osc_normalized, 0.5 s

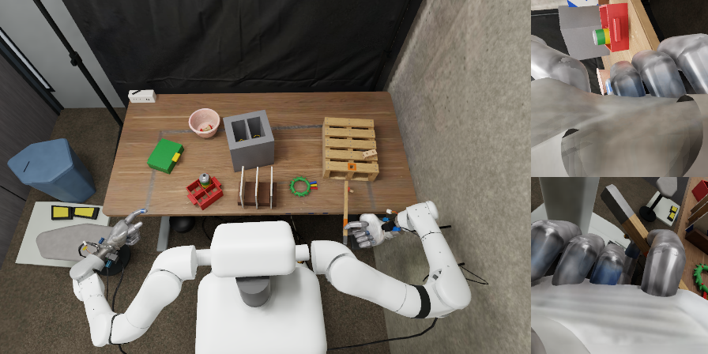R 193 -348 144, 5 100 -3, 35 2 94, 11, tips -44 -159 215, -46 -192 218, -19 -163 137, 2 -167 131, 22 -172 125. L 272 461 130, 23 -97 7, 75 13 -65, 91, tips -54 115 214, -58 225 215, -11 152 136, 10 155 132, 31 158 127. Camera -188 -30 1350, 46 -1 -89, -4 -100 -1

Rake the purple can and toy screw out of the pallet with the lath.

[0.041, -0.225, -0.146, -0.181, -0.067, 0.019, 1.00, 0.000, 0.000, 0.000, 0.000, 0.000, 0.000, 0.000, 0.000, 0.000, 0.000, 0.000, 0.000, 0.000, 0.000, 0.000, 0.000, 0.000, 0.000, 0.000, 0.000, 0.000, -0.89, 0.000, 0.000, 0.000, 0.000, 0.000, 0.000, 0.000, 0.000, 0.000, 0.000, 0.000, 0.000, 0.000, 0.000, 0.000]
